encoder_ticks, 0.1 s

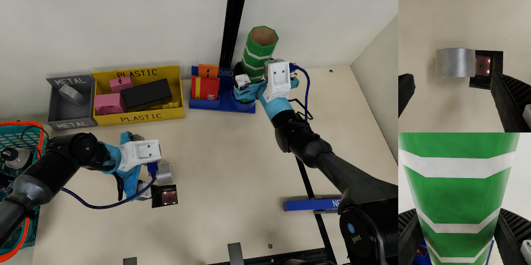R joints 1 101 -54 -10 -33 6, 533 -254 193, 98 10 -18, 10 -99 0, 68. L joints -26 98 -68 -26 56 75, 295 55 89, 3 -41 -91, -100 -6 -1, 81. Camera 114 -36 706, 41 -7 -91, -13 -99 2
2058,3200,1438,1938,1671,2119,68,1756,3163,1274,1753,2683,2906,81

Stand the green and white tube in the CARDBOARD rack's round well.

2056,3211,1445,1940,1653,2115,28,1756,3163,1274,1753,2683,2906,83
